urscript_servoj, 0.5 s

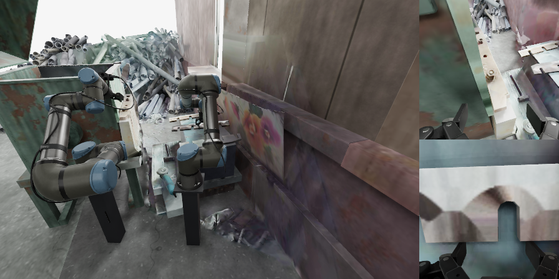R joints -81 -129 -85 -58 87 2, 701 -322 14, 0 -7 -100, 12 -99 7, 88. L joints -69 -18 -134 -66 83 13, 259 198 406, 80 15 -59, 11 -99 -10, 87. Camera -829 -426 742, 88 3 -48, 4 -100 0
servoj([-1.4176, -2.2464, -1.4776, -1.0198, 1.5221, 0.0325]) # right
rq_move(0) # right
servoj([-1.2100, -0.3165, -2.3313, -1.1460, 1.4498, 0.2303]) # left
rq_move(1) # left

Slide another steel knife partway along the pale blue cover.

servoj([-1.4111, -2.3072, -1.3650, -1.0707, 1.5218, 0.0320]) # right
